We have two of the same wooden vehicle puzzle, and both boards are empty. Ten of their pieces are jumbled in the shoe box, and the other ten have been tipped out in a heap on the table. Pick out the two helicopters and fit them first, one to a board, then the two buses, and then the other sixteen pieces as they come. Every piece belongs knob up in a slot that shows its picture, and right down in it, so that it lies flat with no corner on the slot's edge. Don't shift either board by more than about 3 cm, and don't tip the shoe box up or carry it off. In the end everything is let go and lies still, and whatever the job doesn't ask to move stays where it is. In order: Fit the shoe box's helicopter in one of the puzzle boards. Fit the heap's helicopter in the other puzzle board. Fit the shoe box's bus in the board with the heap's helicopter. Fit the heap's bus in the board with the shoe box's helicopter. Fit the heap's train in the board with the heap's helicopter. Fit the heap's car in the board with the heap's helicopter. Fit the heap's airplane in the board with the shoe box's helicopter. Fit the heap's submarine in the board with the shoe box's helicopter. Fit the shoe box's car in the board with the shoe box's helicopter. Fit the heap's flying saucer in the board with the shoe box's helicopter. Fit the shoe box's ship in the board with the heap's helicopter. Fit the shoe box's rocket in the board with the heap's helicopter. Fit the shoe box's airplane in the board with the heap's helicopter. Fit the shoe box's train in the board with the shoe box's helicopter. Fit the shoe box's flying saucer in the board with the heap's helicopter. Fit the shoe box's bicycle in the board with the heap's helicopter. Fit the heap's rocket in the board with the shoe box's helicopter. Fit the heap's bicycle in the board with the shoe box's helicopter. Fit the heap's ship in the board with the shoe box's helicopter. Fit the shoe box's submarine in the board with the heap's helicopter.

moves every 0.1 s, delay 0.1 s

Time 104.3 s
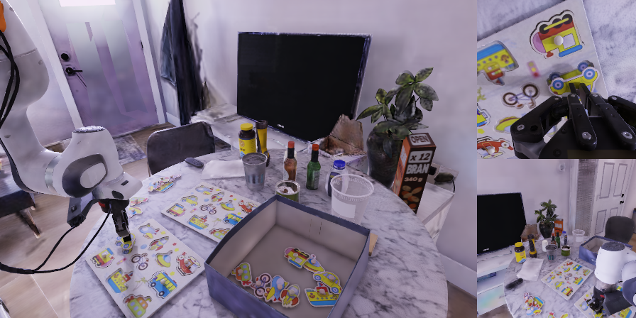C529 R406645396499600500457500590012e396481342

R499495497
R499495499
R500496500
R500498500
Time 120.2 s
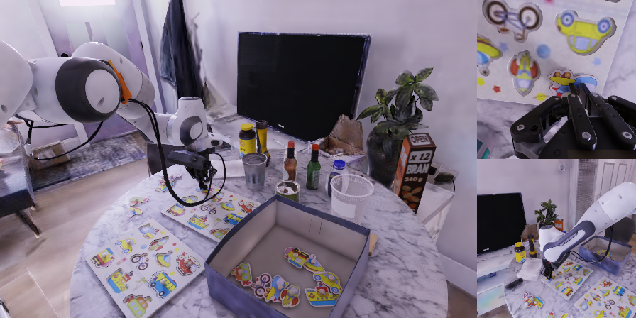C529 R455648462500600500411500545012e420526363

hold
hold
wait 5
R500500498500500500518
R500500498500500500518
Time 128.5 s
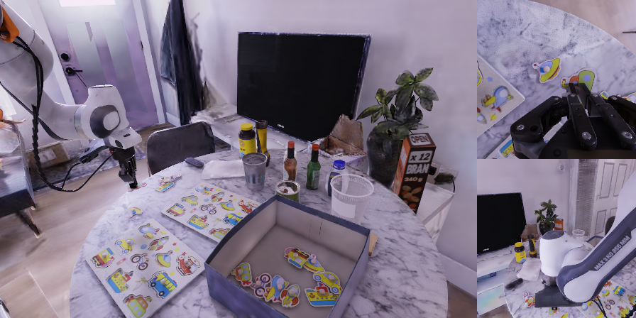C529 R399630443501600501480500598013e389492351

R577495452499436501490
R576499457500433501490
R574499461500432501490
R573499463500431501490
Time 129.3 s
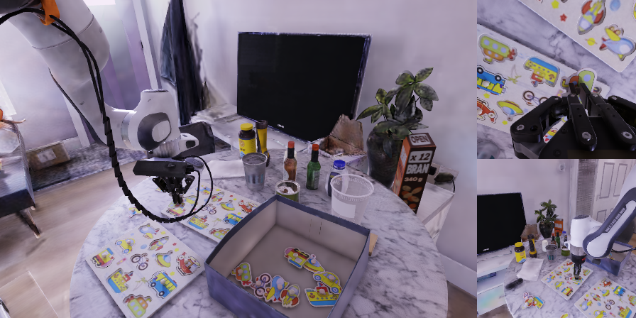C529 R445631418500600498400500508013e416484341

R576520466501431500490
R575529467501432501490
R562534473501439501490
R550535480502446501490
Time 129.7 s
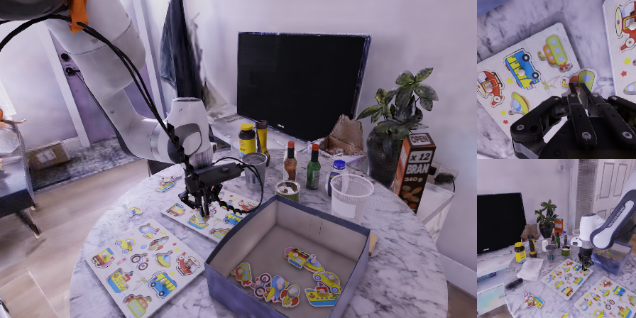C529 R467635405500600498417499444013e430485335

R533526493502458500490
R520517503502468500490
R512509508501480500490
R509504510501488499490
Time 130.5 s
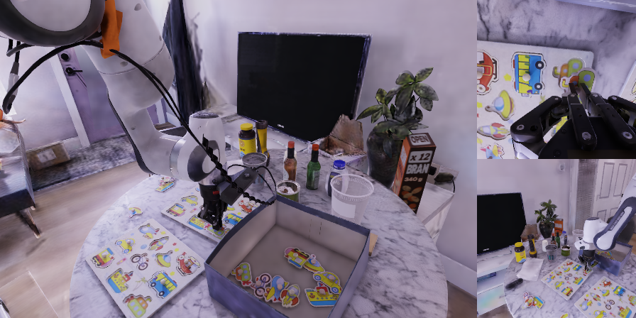C529 R474642401499600500450499413013e439491333

R511504502
R509504500
R505503499
R502501499
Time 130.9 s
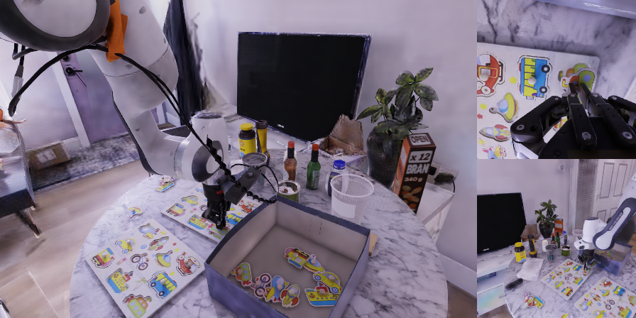C529 R477643402500600500452500412013e441492333

hold
R499498499
R498498499
R498498499
R498498499
R498498499
R499498500
R499498500
R499498500
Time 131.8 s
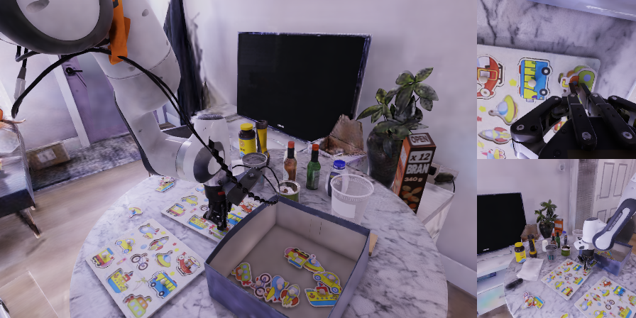C529 R477643402500600500453500412013e441492333

R499498500
hold
hold
hold
hold
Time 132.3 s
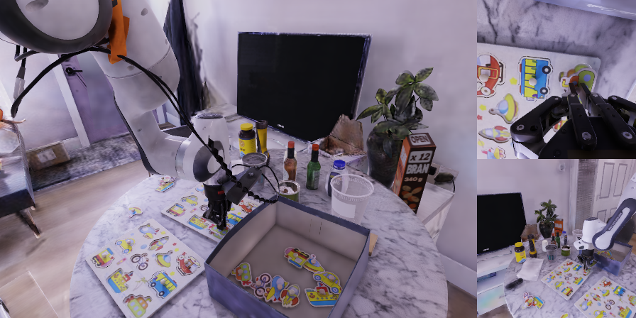C529 R477643402500600500453500412013e441492333

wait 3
R501504499
R501507499
R501510500
R501513501
R500514501
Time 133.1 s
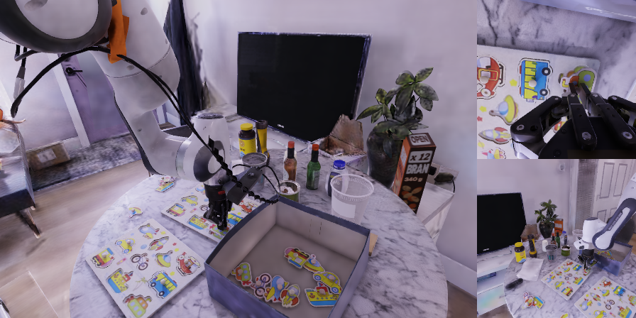C529 R478643402500600500453500412013e441492333

R500514502
R501513504
R502512505
R503511506
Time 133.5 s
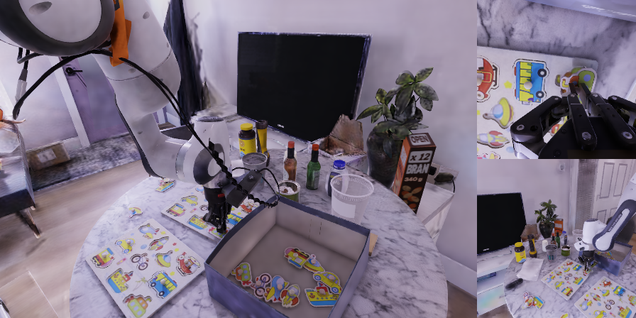C529 R477645401500600498453498412013e441493334

R503510507
R504510507
R504511508
R504511508
R504511508
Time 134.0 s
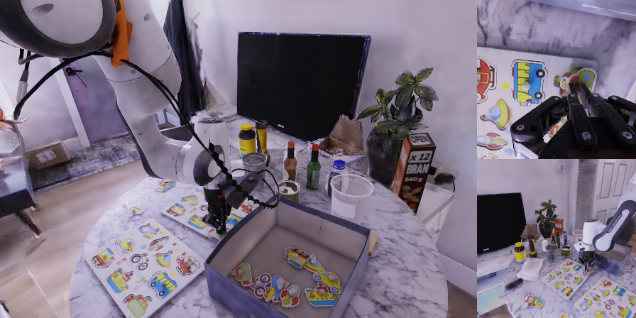C529 R477646400499600498453498412013e441493334

R504510508
R504510508
R504508507
R502506505
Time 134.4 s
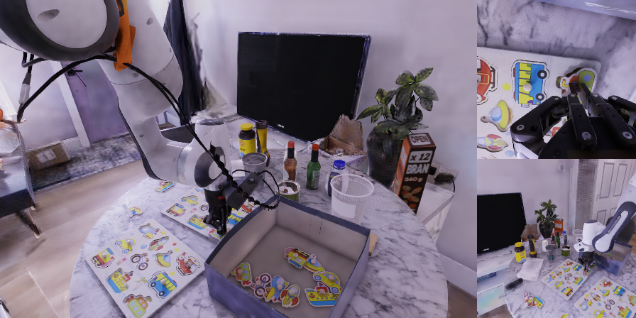C529 R477647401500600499453499412013e442495335

R501503503
R500503502
R500502500
hold
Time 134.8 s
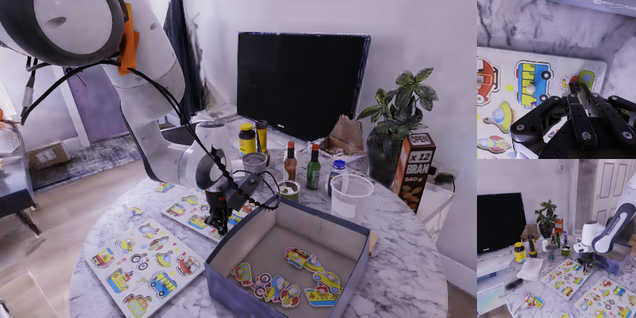C529 R478648402500600500452500412013e442496336

hold
hold
R500500499500500500517
R500500499500500500517
R500482499500500500517
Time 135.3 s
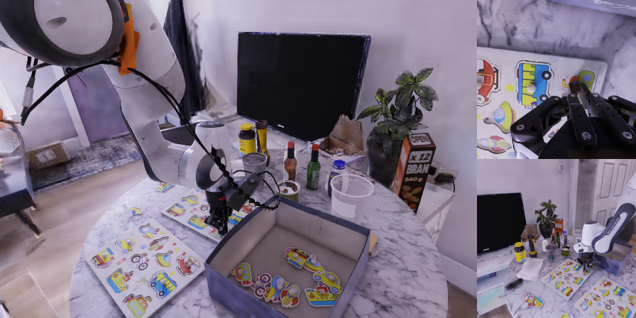C529 R478648402500600500452500412013e442496336

R499464499500500500509
R500428499500500500493
R498396497499500501493
R501385489498500502495
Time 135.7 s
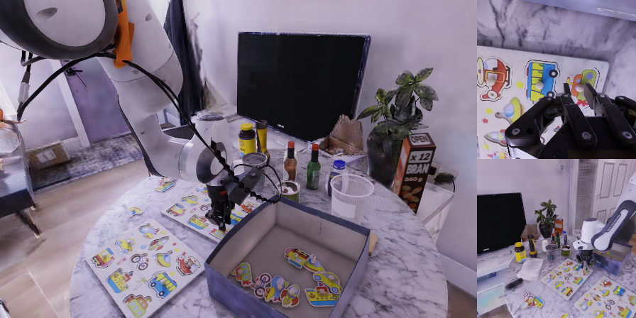C529 R480641405502600501452502412025e440492333

R504387480497500502500
R519424467496499503500
R532461458496498503500
R548500450497498504500
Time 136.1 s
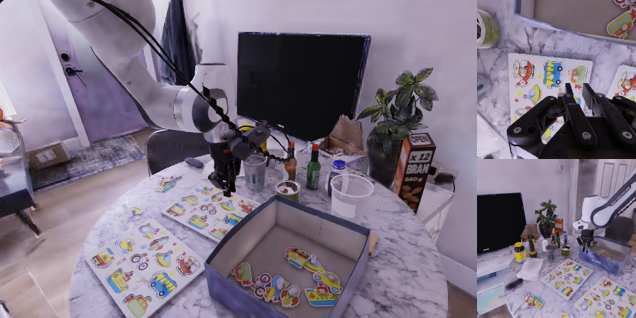C529 R487612404505600499450502413022e434479323

R561524445497498505500
R569536446497498505500
R573540452498497504500
R575540458499497503500
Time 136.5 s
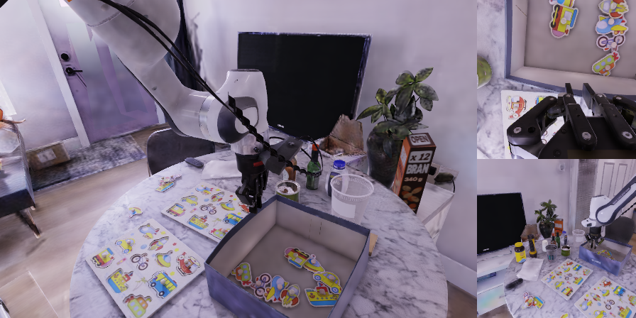C529 R506618386503600495450498414022e440482320

R576540462499497503500
R575536461499496502500
R573533459499496502500
R561525461499496502500
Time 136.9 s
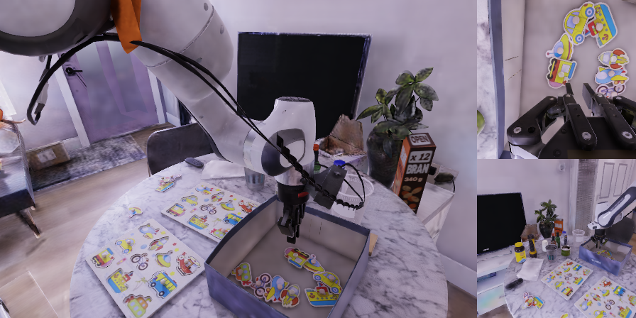C529 R528630372503600493450495414022e452493319

R550517463499497502500
R533508472499497503500
R520500480499497503500
R508495490499497503500
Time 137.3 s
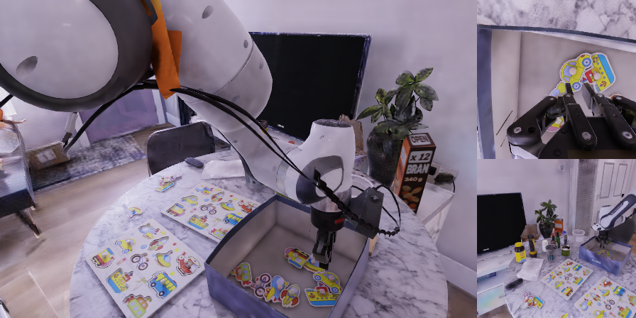C529 R544638360504600492450495414022e460502316

R502493496499497503500
R498492499499497504500
R497493499500497504500
R496493500500497504500
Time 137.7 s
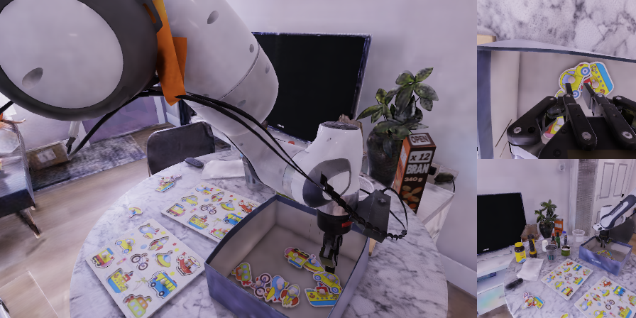C529 R546638359504600492450495414022e461503316

R496493500500497504500
R496494500500498503500
R497495501
R497496501
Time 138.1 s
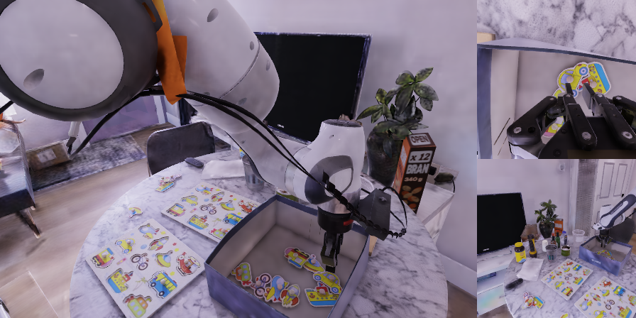C529 R546637358502600490452493413022e461503315

R497497500
R497498500
R498498500
R497498500
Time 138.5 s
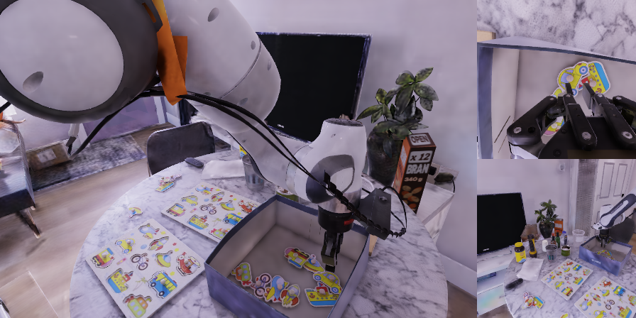C529 R546637358501600491452493412022e462503315

R497498500
R498499500
R498499500
R498500499
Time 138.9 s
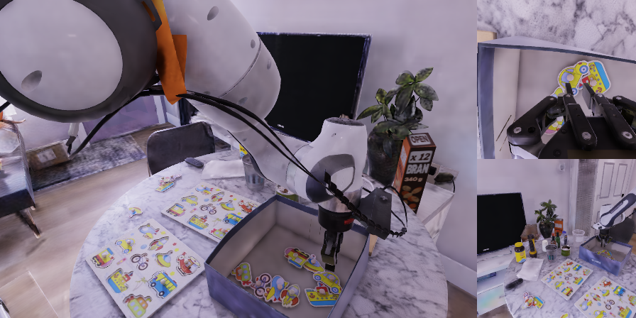C529 R546636359501600491452493413022e461503315

R498500499
R498500499
hold
hold
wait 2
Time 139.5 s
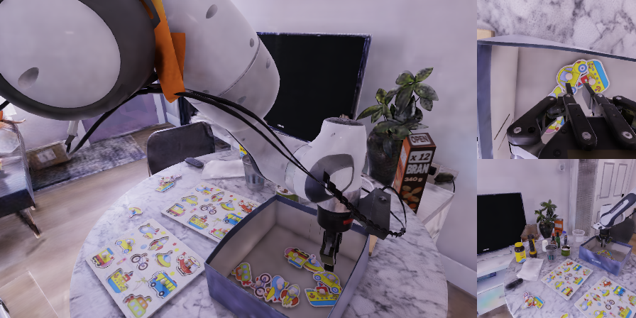C529 R545636358501600491452493413022e461502315

hold
R509513502502500500500
R516524503503500500500
R517528503
R517530503
R514525504
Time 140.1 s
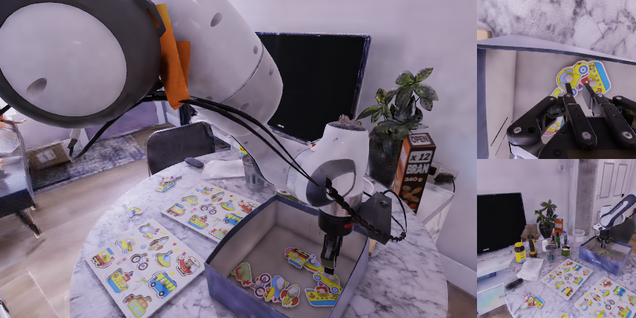C529 R545639358500600492452493412022e462504315

R512520504
R511517504
R510517504
R509516503
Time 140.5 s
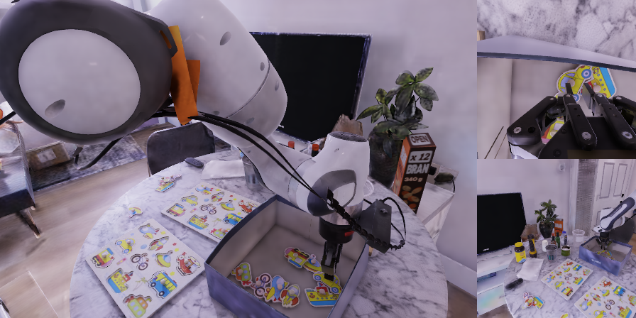C529 R546643358499600492452493412022e464507315

R509517502
R508514501
R508512501
R509510501
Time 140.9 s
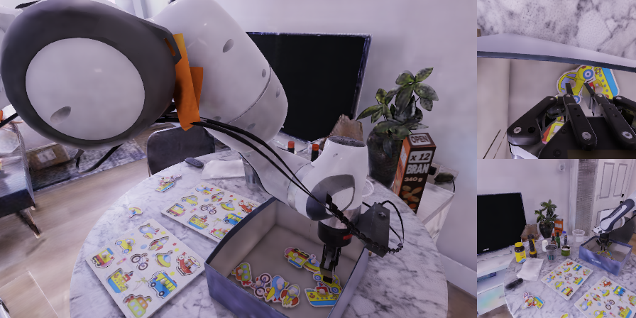C529 R545645358499600493452493412022e464508315

R509509502
R509509502
R509508502
R509508502
R508508501
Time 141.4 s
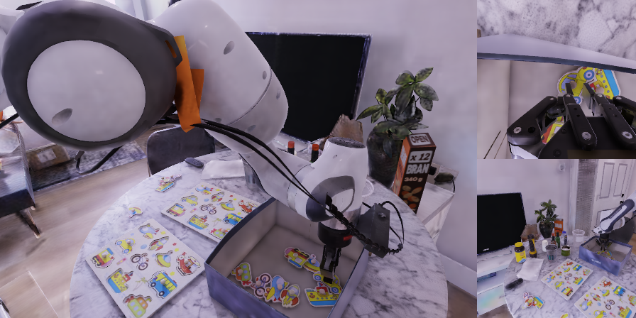C529 R545646358499600493452494412022e465509315

R507506501
R506503500
R505500500500499499478
R503499500500499499478
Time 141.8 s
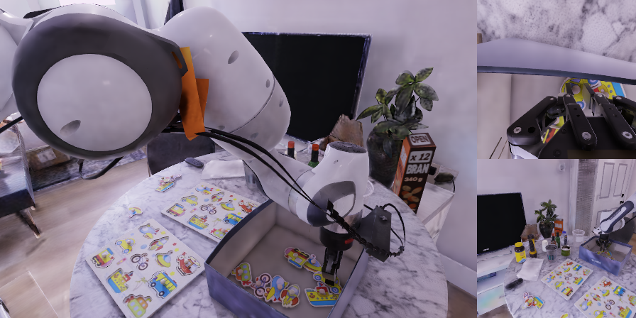C529 R547648358500600494452495413022e465511315

R501499499499500500481
R499499499499500500488
R499483500499500500488
R498466500499500500488
R490435500
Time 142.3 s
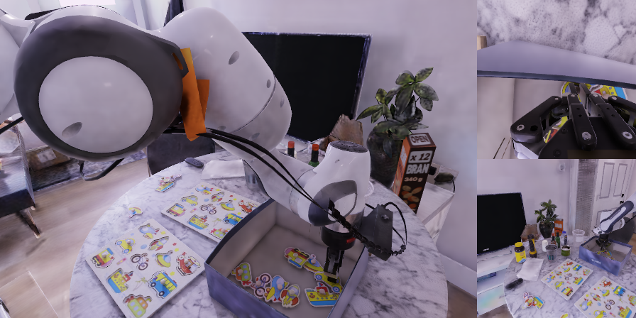C529 R548647359501600495452496412012e465510315

R480408500
R459402506499499502490
R441407512499498503490
R425435525500498504490
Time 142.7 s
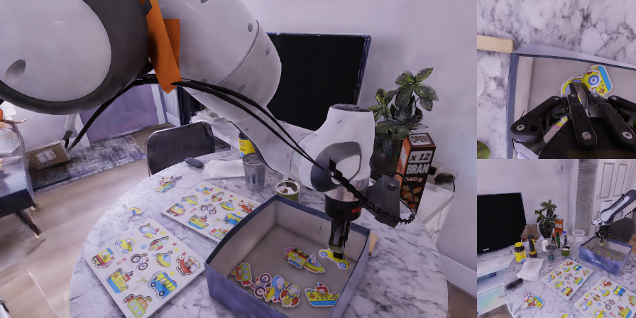C529 R549626362505600495454498411012e459499314

R416461535500498505490
R413484545499499504490
R414497552499500504490
R418502556500500503490
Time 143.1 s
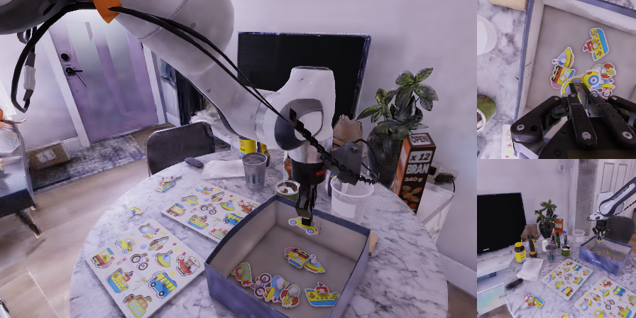C529 R530614374503600496459497409012e449486314

R423503557500500502490
R427503557501500501490
R429502557501499500490
R430502559
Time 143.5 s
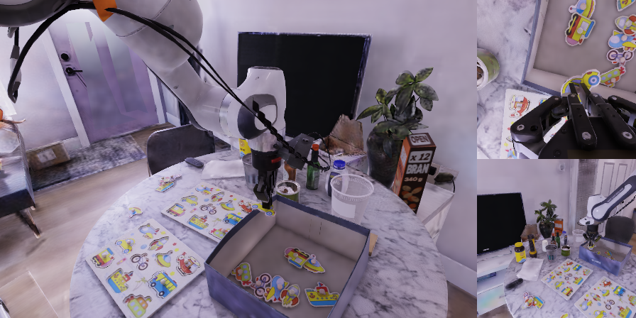C529 R508616394500600496463497407012e443485321

R430503560500499499490
R431505561500499499490
R433508563500499499490
R435514565501499499490
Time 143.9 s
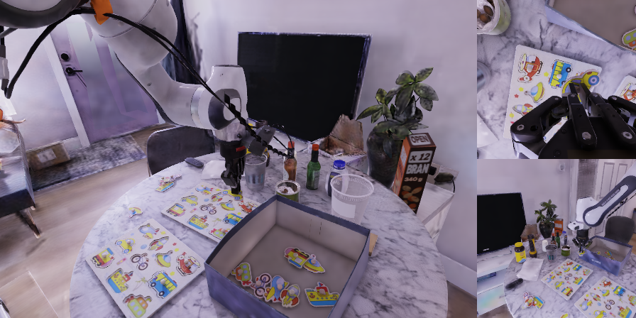C529 R487617413500600497466498406012e438486329

R437519566501499500490
R437532565501499500490
R437543564501499500490
R440554555500499499490
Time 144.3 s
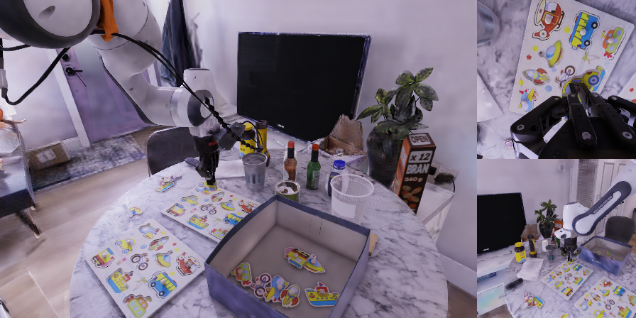C529 R466622432499600499471499404012e434492339

R443561546501499499490
R460554532501499499490
R476544521
R492526512
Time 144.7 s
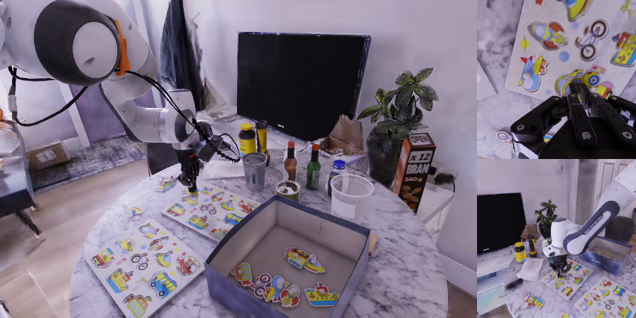C529 R448639444498600500475499403012e431504350

R501512507500501498490
R504502505
R503498503
R501497502
